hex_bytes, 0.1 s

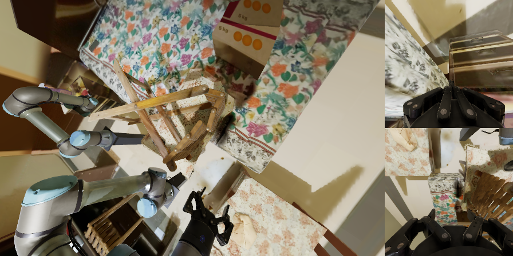R -44 454 -191, 25 88 40, -82 -3 58, 87. L -1485 1006 516, -28 76 59, -91 0 -42, 0. Camera 1458, -27 96 10, 96 27 0

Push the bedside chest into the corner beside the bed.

80080080080080080000B81A8027F3800800800FFF
